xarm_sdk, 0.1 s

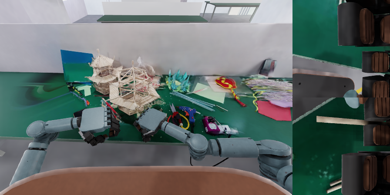R 373 9 33, -13 -6 -99, -89 -44 14, 6, tips -72 -83 98, -67 -95 100, -46 -106 100, -14 -82 62, 5 -92 53. L 328 157 87, -3 -4 -100, 56 -83 2, 6, tips -71 87 95, -66 99 98, -44 110 99, -12 82 61, 8 91 53. Base. Camera 57 -2 597, 72 -1 -70, -1 -100 0
right.set_servo_cartesian([372.6, 9.2, 33.3, 172.1, 0.2, -63.7])
right.set_gripper_position(34)
right.move_thumb(-72.1, -83.0, 97.9)
right.move_index(-67.3, -94.9, 100.4)
right.move_middle(-45.5, -106.4, 100.1)
right.move_ring(-14.1, -81.5, 61.7)
right.move_little(5.4, -92.0, 52.8)
left.set_servo_cartesian([328.2, 157.0, 87.3, 179.0, 3.0, 33.9])
left.set_gripper_position(35)
left.move_thumb(-70.9, 86.8, 94.8)
left.move_index(-65.9, 98.5, 97.9)
left.move_middle(-43.9, 110.1, 99.2)
left.move_ring(-12.1, 82.5, 61.2)
left.move_little(8.4, 91.4, 52.7)
base.move(0.0, 0.0, 0.0)

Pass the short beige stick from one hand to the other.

right.set_servo_cartesian([369.2, 9.4, 30.6, 171.7, 0.3, -62.0])
right.set_gripper_position(30)
right.move_thumb(-72.0, -82.3, 98.7)
right.move_index(-67.2, -94.7, 100.3)
right.move_middle(-45.7, -106.8, 100.3)
left.set_servo_cartesian([328.1, 157.0, 87.4, 178.9, 3.1, 33.9])
left.set_gripper_position(33)
left.move_middle(-44.0, 110.4, 99.3)
left.move_ring(-12.1, 82.5, 61.1)
